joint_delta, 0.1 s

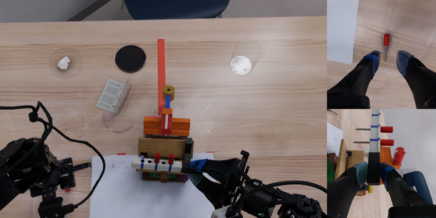R joints -9 50 -34 98 -30 0 32, 227 -54 185, 48 85 -21, 59 -13 80, 15. L joints -42 -53 80 80 87 -39 -52, 224 226 54, -9 -1 -100, -23 97 1, 22. Camera 125 2 814, 33 -1 -94, -3 -100 0

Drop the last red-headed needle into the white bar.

R500500500500500500500485 L517521501459497529526501
